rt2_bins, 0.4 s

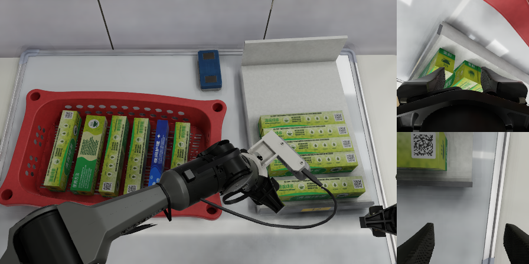R 173 -375 96, 22 3 -97, 3 -100 -2, 65. L 256 -126 122, 22 -36 -91, 80 60 -5, 50. Camera 7 0 868, 43 -1 -90, -3 -100 0

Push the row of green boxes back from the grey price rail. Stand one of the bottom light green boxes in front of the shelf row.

0 135 161 124 127 122 126 89 135 173 125 132 129 179 128
